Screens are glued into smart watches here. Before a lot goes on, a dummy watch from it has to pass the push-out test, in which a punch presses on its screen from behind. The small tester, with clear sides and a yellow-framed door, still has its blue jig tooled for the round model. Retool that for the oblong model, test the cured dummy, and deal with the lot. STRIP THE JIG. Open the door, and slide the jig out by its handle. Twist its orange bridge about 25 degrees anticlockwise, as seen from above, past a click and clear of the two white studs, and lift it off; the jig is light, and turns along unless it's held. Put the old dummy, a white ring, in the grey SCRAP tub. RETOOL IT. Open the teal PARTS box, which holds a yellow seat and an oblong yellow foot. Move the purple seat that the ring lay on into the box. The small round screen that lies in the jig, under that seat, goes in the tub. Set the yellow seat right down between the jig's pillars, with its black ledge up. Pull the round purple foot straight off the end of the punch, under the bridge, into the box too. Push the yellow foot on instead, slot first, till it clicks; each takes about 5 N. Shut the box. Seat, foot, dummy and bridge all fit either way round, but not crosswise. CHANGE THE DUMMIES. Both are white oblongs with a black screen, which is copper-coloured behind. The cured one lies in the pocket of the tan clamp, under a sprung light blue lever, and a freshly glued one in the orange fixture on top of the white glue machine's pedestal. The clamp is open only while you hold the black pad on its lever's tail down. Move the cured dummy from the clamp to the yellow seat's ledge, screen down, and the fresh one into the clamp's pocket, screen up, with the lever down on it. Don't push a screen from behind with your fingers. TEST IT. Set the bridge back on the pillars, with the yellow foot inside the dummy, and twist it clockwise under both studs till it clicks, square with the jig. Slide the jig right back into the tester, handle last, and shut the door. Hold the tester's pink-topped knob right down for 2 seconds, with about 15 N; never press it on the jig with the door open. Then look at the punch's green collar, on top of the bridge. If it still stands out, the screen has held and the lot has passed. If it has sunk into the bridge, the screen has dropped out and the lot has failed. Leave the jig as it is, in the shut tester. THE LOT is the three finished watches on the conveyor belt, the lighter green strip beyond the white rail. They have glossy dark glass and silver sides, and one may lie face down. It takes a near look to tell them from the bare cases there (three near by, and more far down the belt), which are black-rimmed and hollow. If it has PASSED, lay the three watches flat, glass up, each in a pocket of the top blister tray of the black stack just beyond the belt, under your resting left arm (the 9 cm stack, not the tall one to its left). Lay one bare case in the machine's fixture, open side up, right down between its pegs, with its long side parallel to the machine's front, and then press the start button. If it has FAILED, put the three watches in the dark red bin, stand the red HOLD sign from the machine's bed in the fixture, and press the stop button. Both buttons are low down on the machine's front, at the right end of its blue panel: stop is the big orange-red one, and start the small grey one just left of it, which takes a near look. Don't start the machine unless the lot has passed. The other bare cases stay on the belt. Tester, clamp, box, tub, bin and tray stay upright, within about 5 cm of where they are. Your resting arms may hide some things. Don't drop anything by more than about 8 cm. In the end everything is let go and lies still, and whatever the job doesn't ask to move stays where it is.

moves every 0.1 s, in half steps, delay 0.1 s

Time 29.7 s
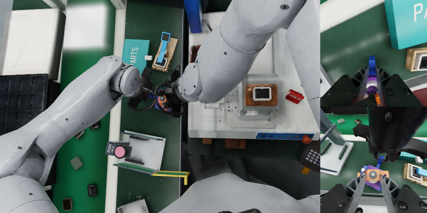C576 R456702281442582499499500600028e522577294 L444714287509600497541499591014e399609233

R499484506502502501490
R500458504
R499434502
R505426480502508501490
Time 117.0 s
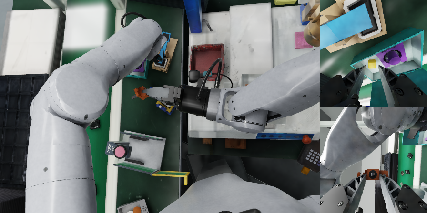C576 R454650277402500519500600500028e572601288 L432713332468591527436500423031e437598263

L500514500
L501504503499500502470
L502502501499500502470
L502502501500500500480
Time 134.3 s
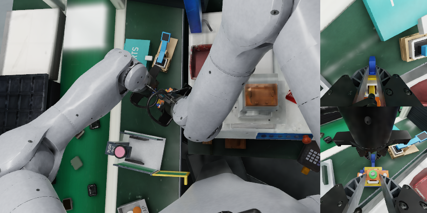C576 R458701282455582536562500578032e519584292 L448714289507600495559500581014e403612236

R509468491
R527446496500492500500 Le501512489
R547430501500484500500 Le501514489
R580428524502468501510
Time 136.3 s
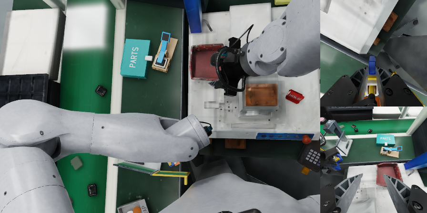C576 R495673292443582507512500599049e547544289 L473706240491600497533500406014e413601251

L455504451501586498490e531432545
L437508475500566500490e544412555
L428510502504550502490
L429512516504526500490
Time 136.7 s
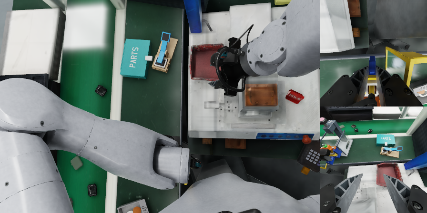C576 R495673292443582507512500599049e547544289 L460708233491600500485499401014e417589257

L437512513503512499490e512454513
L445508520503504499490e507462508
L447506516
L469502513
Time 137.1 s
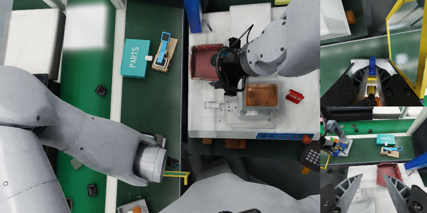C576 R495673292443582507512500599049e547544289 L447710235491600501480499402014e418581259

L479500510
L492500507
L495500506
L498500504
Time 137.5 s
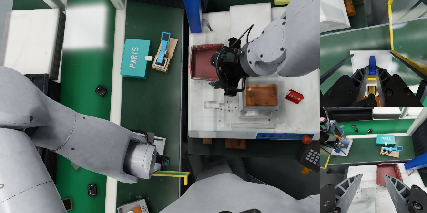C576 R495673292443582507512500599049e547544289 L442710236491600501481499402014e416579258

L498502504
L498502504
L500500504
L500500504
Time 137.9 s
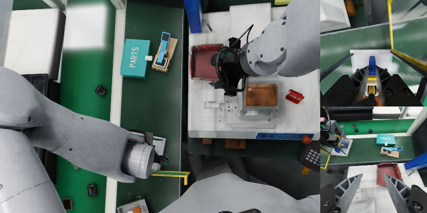C576 R495673292443582507512500599049e547544289 L442710236492600501480499402014e416578258

L500500504
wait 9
L500500504502502501515
L500500504502502501515
L504478504503502499511
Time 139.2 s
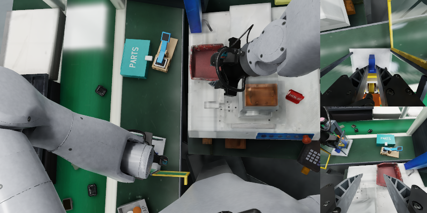C576 R495673292443582507512500599049e547544289 L441710236491600501480499402021e416577258

L513456506
L536424491499496475500
L558404478496490453500
L570410450495482435500
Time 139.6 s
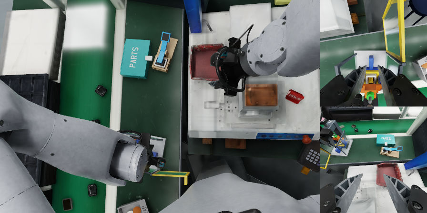C576 R495673292443582507512500599049e547544289 L447697233508600499483500401027e409567252

L581426427494478423500
L564468434492480436500
L550504458493484447500
L524512483498492472500
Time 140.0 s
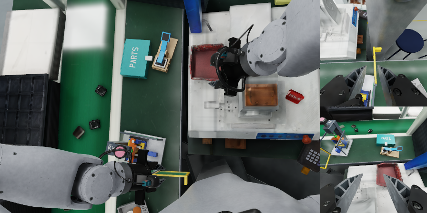C576 R495673292443582507512500599049e547544289 L462688221555583498496500400027e397561240

L504508496500496496500
L505500503
L507498504
L507496504
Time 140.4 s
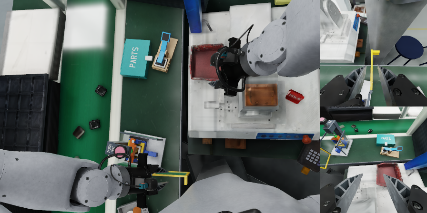C576 R495673292443582507512500599049e547544289 L462690221556583499498500400027e395565238

L507496504
L506498501
hold
hold
hold
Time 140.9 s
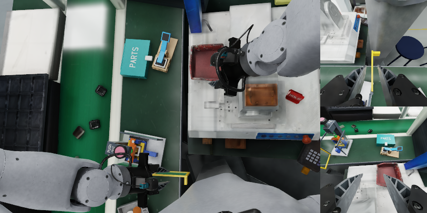C576 R495673292443582507512500599049e547544289 L462689221557582499498500400027e395567239

hold
L511514501500500500491
L521530499500500500491
L521532499498500499491
L517528497498500499495
L506516514498480513492
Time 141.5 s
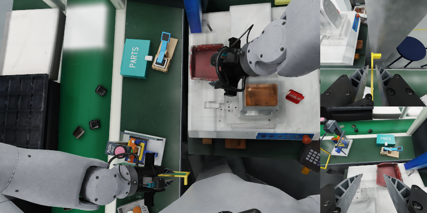C576 R495673292443582507512500599049e547544289 L467695221557582499498500400015e395573239

L498506526497458523494
L500494536494440530500
L494492544488424537500
L490490547482420536500
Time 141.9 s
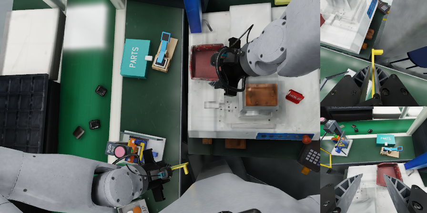C576 R495673292443582507512500599049e547544289 L463696229530594514542500409009e393578236

L487492545477420533500
L478492545472420529500
L470494543467416526500
L466496541470428521500
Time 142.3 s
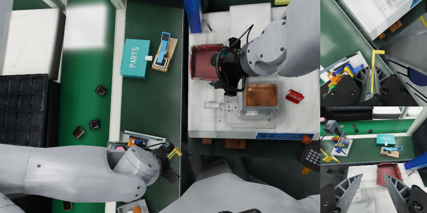C576 R495673292443582507512500599049e547544289 L457695234502600501585499448009e391585234

L470498537475440514500
L477500529485462508500
L484502519491478504500
L486500511492482503500
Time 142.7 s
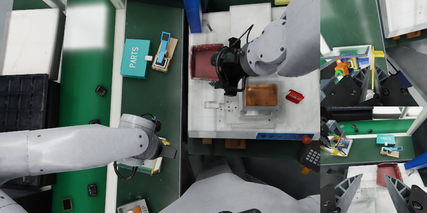C576 R495673292443582507512500599049e547544289 L453694238498599485597499477009e392585235

L487500509494482504500
L489502508496490503500
L495502506
L495502506
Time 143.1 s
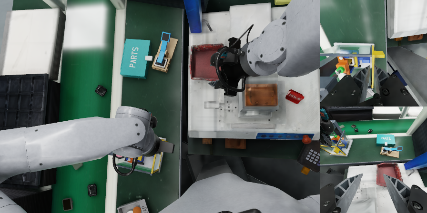C576 R495673292443582507512500599049e547544289 L452694239498598482599499483009e392584235

L495502506
L495500506
L495500506
L496502504
L496502504
L496500504
L496500504
L496500504
L496502503
L496502503
L496500503
L496500503
L496502503
L496502503
L496500503502500501507
L496500503502500501507
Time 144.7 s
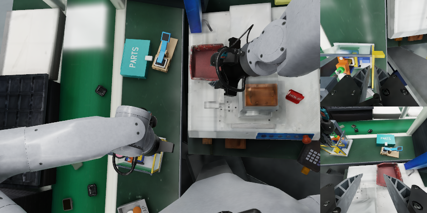C576 R495673292443582507512500599049e547544289 L452694239498598482599499484010e392584235

L498478504502504501500
L500456504503508499500
L488456523514542494500
L484466537527576487500
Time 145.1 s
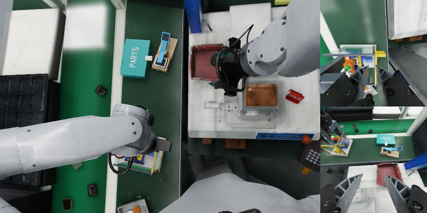C576 R495673292443582507512500599049e547544289 L450689242496599486597501475016e390581233

L478470531526584484493
L475470523521582479493
L467468517519584476495
L458462513519594471500e488402425
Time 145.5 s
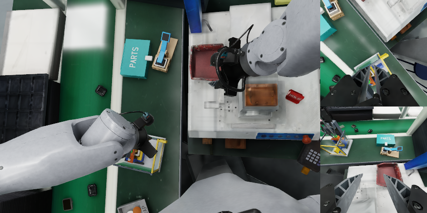C576 R495673292443582507512500599049e547544289 L445684251508599507565500424007e385571220

L446456496514608467500e498390428
L429452480512620468500e504400430
L421454456504624466495e505424445
L420458442497620470495e508450470
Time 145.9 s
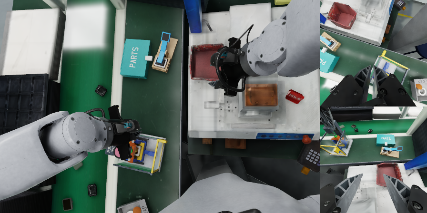C576 R495673292443582507512500599049e547544289 L442677253533594507519501402003e384560213

L426466438492610471500e510474507
L440472441487602471500
L456482453486578479500
L475490470487556487500
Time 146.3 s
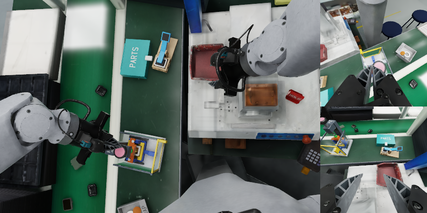C576 R495673292443582507512500599049e547544289 L430670242546584469443501418000e386555214

L494496481493528492500
L499500493498506499500
L504500493
L504500493
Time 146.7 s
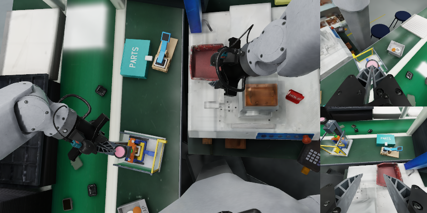C576 R495673292443582507512500599049e547544289 L428670241544582462434500425000e387556218

L504500491
L504500491
L503500495
hold
hold
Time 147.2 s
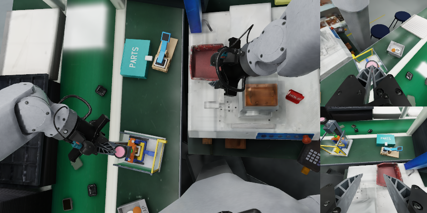C576 R495673292443582507512500599049e547544289 L429670240544581461434500425000e387556218

hold
L505514498
L508530497
L505530498
L502522501
L499516502
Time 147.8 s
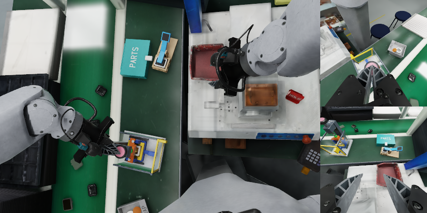C576 R495673292443582507512500599049e547544289 L430675239544581461434500425000e387559220

L496514503
L496514503
L496514503
L496512500
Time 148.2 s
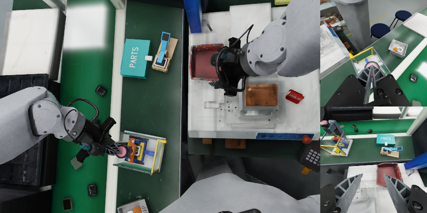C576 R495673292443582507512500599049e547544289 L430677239544581461434500425000e387560222

L496510500
L495512502
L495512502
L496508500
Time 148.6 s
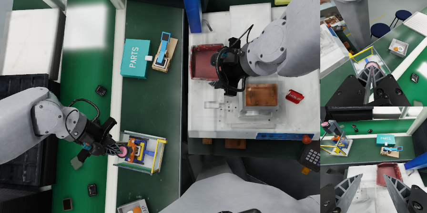C576 R495673292443582507512500599049e547544289 L430678239545580461433501425000e387561222

L494508499
L493508501
L495508502
L496508500
L494508499
L493508501
L495508502
L496508500
L494508499
L493508501
L495508502
L496508500
L494508499
L493508501
L495508502
L496508500
L494508499
L493508501
L495508502
L495508502
L494508499
L494508499
L493508501
L493508501
L495508502
L496508500
L494508499
L493508501
L493508501
L494508499
L496508500
L495508502
L493508501
L494508499
L494508499
L493508501
L495508502
L495508502
L494508499
L494508499
L493508501
L493508501
L496508500
L493508501
L493508501
L496508500
L494508499
L493508501
L493508501
L494508499
L494486499
L493466501
L469456496500486509514
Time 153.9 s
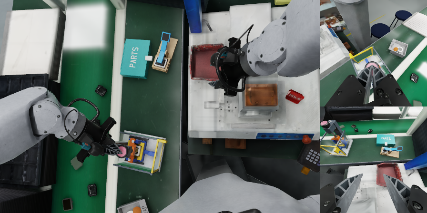C576 R495673292443582507512500599049e547544289 L430676239544581461434500425000e386560220

L447452494502472514510
L415500487503450526525
L396546484505436534518
L392570475504432533528
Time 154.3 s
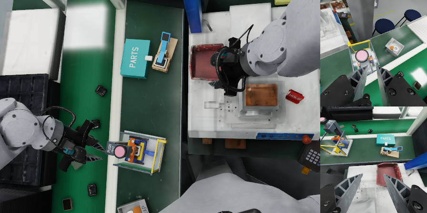C576 R495673292443582507512500599049e547544289 L416674236540588473457492410023e384556207

L394576480504432533520
L393582478503432535522
L394582476502434532514
L395582472502434532507e492544480
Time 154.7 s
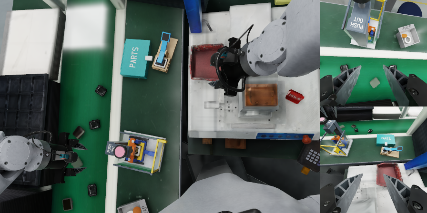C576 R495673292443582507512500599049e547544289 L390692232522597494514490401059e381564194

L394584471501432534500e493552483
L412568474499446529500
L428554478500456522500
L462528487501478512500
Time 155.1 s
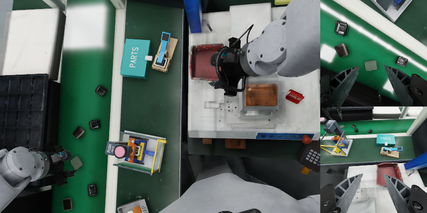C576 R495673292443582507512500599049e547544289 L373705228503600500551498414059e380572192

L488510492
hold
L496500503
L496498503
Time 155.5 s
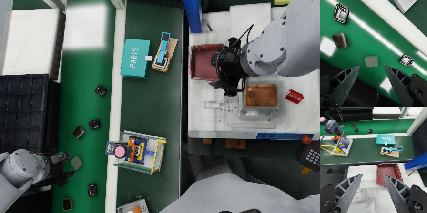C576 R495673292443582507512500599049e547544289 L370708226500600499556499417059e380574192

L498498504
L499500502
hold
hold
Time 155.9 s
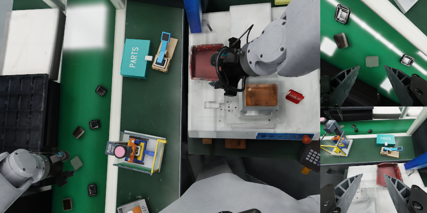C576 R495673292443582507512500599049e547544289 L370707227500600500556500417059e380574193

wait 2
L498522499500496500500
L496544498500494500500
L500550491
L503546490
